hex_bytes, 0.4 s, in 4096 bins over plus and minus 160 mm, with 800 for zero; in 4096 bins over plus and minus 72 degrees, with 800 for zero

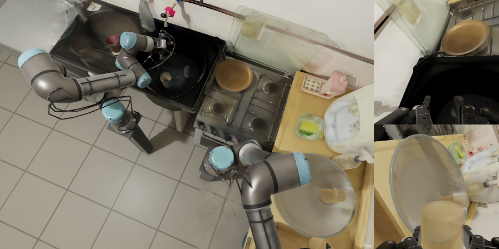R 568 1084 -217, 44 66 61, 60 -72 35, 61. L -78 1112 790, 66 68 32, -5 47 -88, 39. Camera 1369, 0 96 29, 100 0 0

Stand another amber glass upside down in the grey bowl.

8A59C3A6D70A86FB38C2B23C6B67CC7EC7067DA8FA
